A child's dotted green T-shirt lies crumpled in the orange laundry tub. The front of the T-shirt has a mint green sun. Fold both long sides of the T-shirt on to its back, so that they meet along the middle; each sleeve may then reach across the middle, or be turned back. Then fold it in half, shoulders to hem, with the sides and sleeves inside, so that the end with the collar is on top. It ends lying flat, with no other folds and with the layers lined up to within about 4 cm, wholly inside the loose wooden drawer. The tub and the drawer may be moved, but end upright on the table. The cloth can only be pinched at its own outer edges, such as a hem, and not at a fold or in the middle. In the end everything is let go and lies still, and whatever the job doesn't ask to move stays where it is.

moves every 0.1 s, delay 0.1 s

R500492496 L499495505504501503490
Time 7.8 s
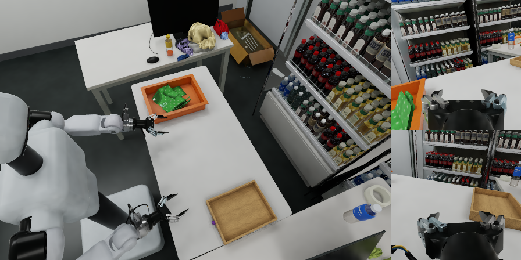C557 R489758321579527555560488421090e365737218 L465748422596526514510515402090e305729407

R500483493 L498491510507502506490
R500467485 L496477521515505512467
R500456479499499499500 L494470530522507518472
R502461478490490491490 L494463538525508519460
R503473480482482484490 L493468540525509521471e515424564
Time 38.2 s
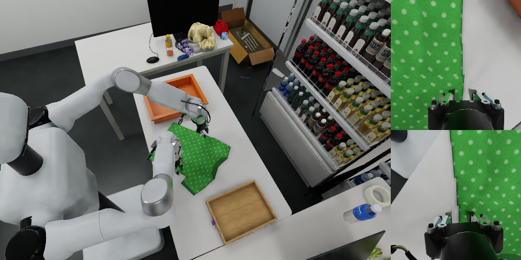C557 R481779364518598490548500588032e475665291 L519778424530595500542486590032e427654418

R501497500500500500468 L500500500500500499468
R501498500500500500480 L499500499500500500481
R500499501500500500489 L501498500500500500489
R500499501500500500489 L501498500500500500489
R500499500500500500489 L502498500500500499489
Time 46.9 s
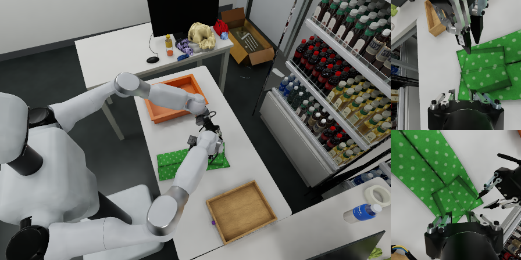C557 R530760384522592532540462583031e477675282 L538770405550580467414549490031e420676427

R532518505516524509500
R528522503514521509500e497517504
R524521502512518508500e496513507
R518516499506512504500
R511512499504508503500
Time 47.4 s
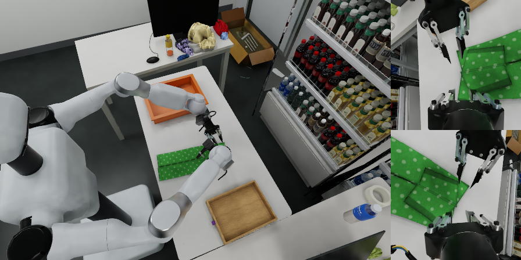C557 R543768387523586546572453551031e476684282 L538770405550580467414549489031e421675427

R504503502502503501500 Le503494497
Le503494497
hold
hold
hold
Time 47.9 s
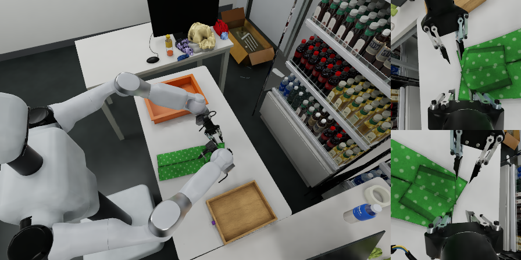C557 R545770387524585547575453546031e475687283 L538770405550580467414550490031e421674427

hold
hold
hold
hold
hold
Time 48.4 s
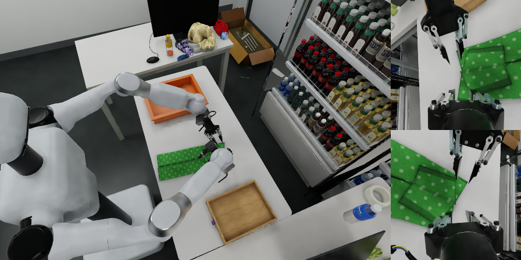C557 R545770387524585547575453546031e475687283 L538770405550580467414549489031e421674427

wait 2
R500501499500502500500 L503501498500502498500
R500503497500503500500 L505502497500503497500
R500504496501503500500 L505505498500503498500
R500504496501504501500 L504505499500503498500
R498504497500503501500e502494498 L504504500501503498500
R499504498500503500500e502492498 L505504499501503498500
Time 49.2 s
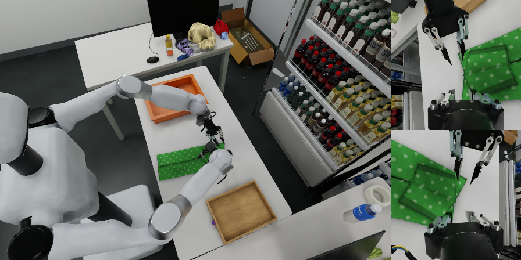C557 R545771386526585546578453542031e476687281 L541771404552578464416553494031e423676424

R502504494499504499500 L506505498501503497500
R501503495500503500500 L504505500501502498500
R500503496500503501500 L503506500500502498500e506503492
R500505497500504501500 L504506499500503498500
R499506497501504500500e501495498 L503508501502503499500
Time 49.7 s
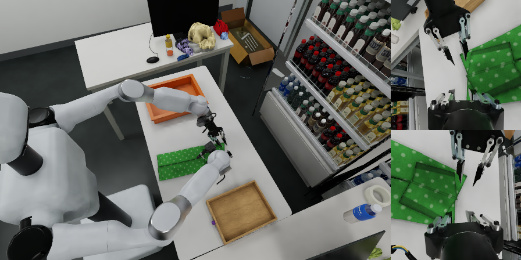C557 R546772384529585544580453538031e476685280 L544772402554575461418558499031e425679421

R498508497e501494500 L502508502
R501508496 L500509501
R501505499 L499508501
R500506500 L499508501
R499509499 L499509501
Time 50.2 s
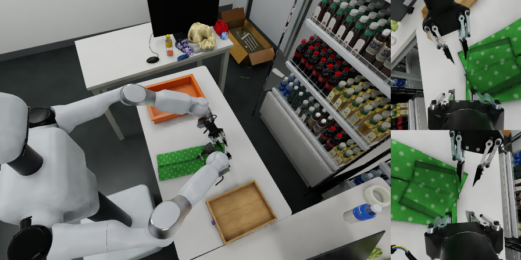C557 R546775384530584544580453536031e476684280 L545775402554575461419559501031e427681418

R499508499 L499508501
R499508499e500497506 L499508500
R500500500 L500500500
R500500500500500500500 L500500500500500500500
hold
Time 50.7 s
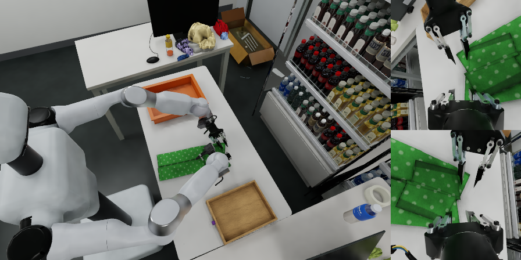C557 R546776384530584545580452536031e476683281 L546776403554574461419559501031e427683417

hold
R499504500500501500487 L499505500500500500487
R500507500500501500487 L499507500500500500487
R499507499500500501473 L499506500500500500473
R499505499500500501479 L499505500500500500480
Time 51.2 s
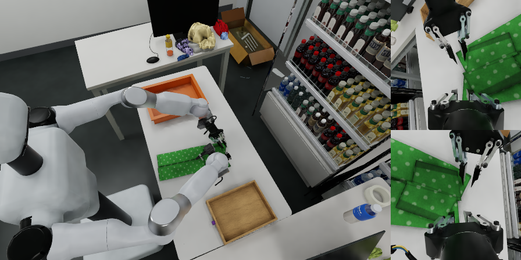C557 R546777385530584545580452535016e476684282 L545777403554574461419559501016e428684417

R500504499500500500489 L500503500500500500488
R499503499500500500489 L500502500500500500488
R499503499500500500489 L499502500500500501488
R499502499 L499502500
R499502499 L499502499
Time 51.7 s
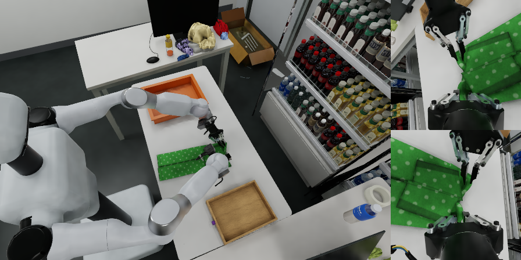C557 R546778385530584546580452535012e476684282 L546777403554574461419559501012e428684416

R499502499 L499502499
R499502499
R499502499
R499502499
R499502499
R499502499
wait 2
R499496499500500498490 L498495500500500499490
R498490499500500495490 L497489499501500498490
R494474497500499489490 L491473496502500496490
R491458497501498485490 L489457493502500494490
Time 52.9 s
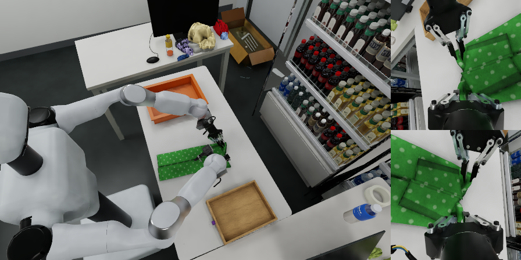C557 R545776383535582545578448535012e477682277 L544776403555574462420560501012e425680420

R480445495502497488490e507458466 L480445486502501493490
R472440492502497491490e504451466 L473441480502500492490
R472436489501497491490 L469438477502500492490
R470438489501497491490 L469439476502501492490
R470437489501497491490 L470438476502501492490
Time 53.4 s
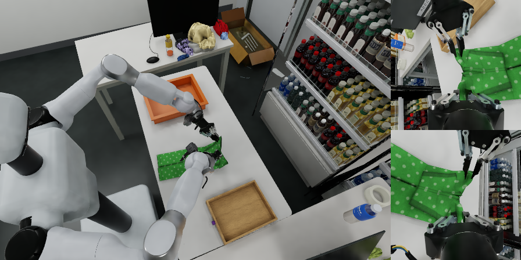C557 R535750377549573547566433535012e479664260 L533749397565569468428570503012e409655436

R471436489501496491490e491454474 L470438479502500492490e462461514
R473435489501496492490e487450476 L471437478502500493490
R475436485500497493490 L472439479502499494490
R476437483501497494490 L473438478502499494490
R477435482501497493490 L473437477502499495490
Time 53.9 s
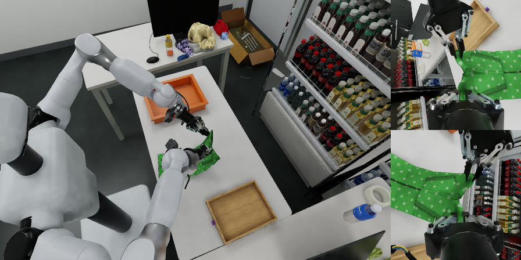C557 R521721369555567550556426538012e473642246 L518720388573563473436577505012e390637442

R478437482500498494490e468446478 L474435477502499495490
R478436483500497493490e465450478 L476435478502500494490
R483438483501497493490 L480438479502500494490
R486441483501497494490 L483439481502499494490
R491443485500497495490e461466480 L488441482502498495490
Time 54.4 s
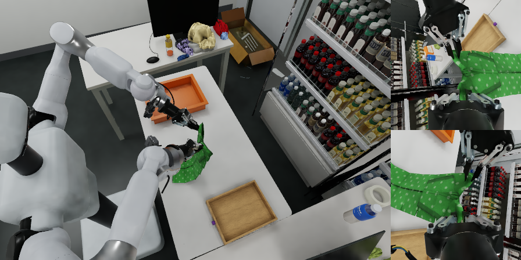C557 R510692359559562552547421540012e458620234 L506691378578559478441581507012e376626442

R495443486500497495490e459465484 L492443483502498495490
R501445483500498494490 L497446482503499495490
R505449483501498495490 L500449482503499496490
R508456478501498495490 L505454477502498496490
R510461472501498495490e470493476 L508459473502497495490e505470473
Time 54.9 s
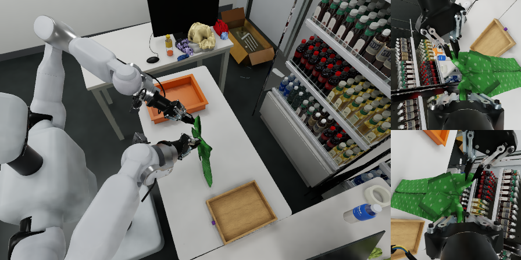C557 R508668350559558555539419543012e442610223 L503667369581556483445583509012e372616436

R510471463501498496490e470500471 L508470463502499496490e510468467
R512477455 L510476459502499497490
R513487448 L511485451
R513491445500499498490 L513488444501500497490
R513494442 L513493441e524474447
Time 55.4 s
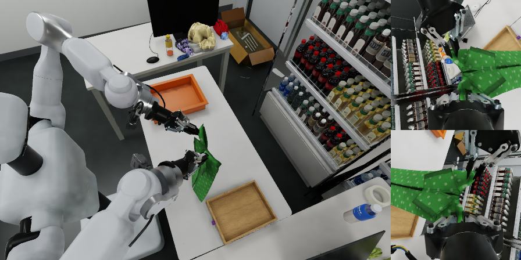C557 R514659328560556557534418545012e430616206 L507658348583554487447584510012e381604420

R514494441501500498490 L513493439500499498490e520473440
R514493441502500498490 L515491444502498497490
R514493441502499498490 L514492443501499497490
R513493450 L512493449e513489449
R511493457 L511493456e505489450
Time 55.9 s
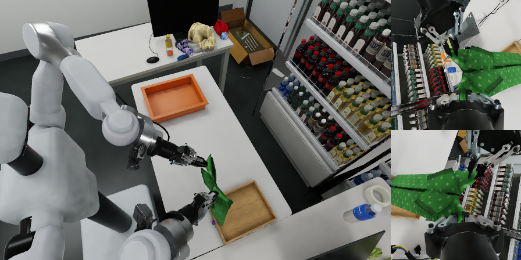C557 R521659298560555558532417546012e422637189 L513658318584553489447585510012e395596395

R507493472 L510490475501499497490
R506492482 L507491485501499497490
R502493492 L504492493
R501494497 L501495495
R500495499 L501494499
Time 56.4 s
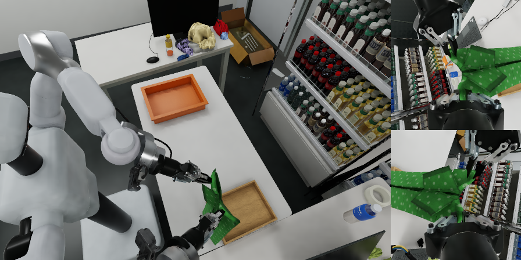C557 R523659288560555559532417545012e420647184 L516658308585552490449585511012e398594383

R500496499 L501494499
R500496500 L501494499
R500495500 L501494499
R500496500 L501495499
R500497500 L501496499
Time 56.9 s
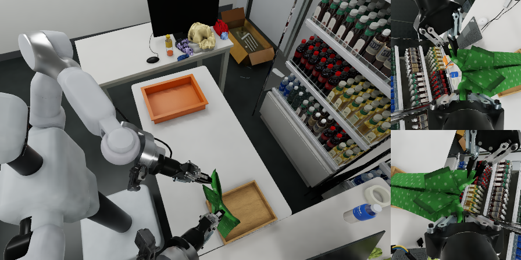C557 R523658288560554559532416545012e420647184 L516657308585552490449585510012e398594383

R500498500 L501498500
hold
hold
hold
hold
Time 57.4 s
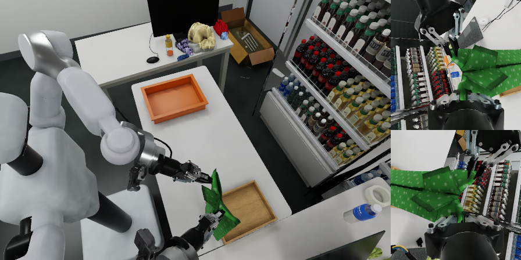C557 R523658287560554559531416545012e420647184 L516656307585551490450586510012e398594383

hold
hold
hold
hold
hold
